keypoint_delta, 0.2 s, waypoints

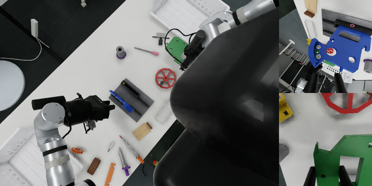R 291 849 361, -1 100 0, -79 -1 61, 42. L -130 698 85, 68 69 25, -68 46 58, 29. Camera 932, 0 98 19, 100 0 0

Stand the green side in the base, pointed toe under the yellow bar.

R500500500467500525533500475 L544491572498505494499503497
